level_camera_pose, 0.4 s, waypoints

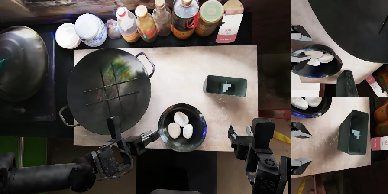R 228 724 -79, 2 89 46, 100 -1 -2, 46. L -83 779 -110, 63 71 32, 72 -69 12, 35. Camera 871, -14 99 5, 99 14 0
R557681230502589546600499498046 L479695223563571532572431512035

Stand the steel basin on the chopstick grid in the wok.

R557681230501588547600500499047 L487703225563571532572431511035
